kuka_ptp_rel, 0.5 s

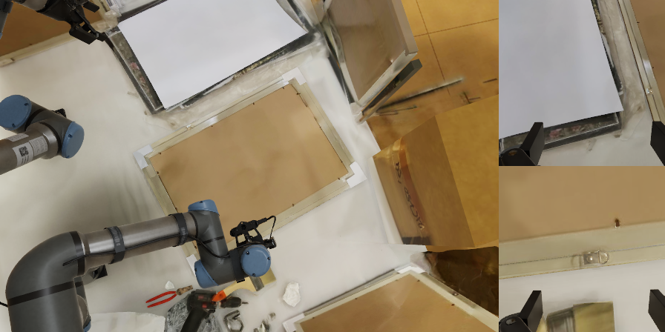R joints -93 -112 -104 -55 95 -97, 572 -391 72, 0 9 -100, 100 6 1, 88. L joints -45 -54 -111 -85 69 41, 379 311 414, 47 -3 -88, -1 -100 3, 87. Camera 573 -352 1315, 6 18 -98, 95 -32 0

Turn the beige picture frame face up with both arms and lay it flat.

R: PTP_REL {A1 -0.73, A2 -1.60, A3 0.18, A4 0.64, A5 0.58, A6 -3.03}
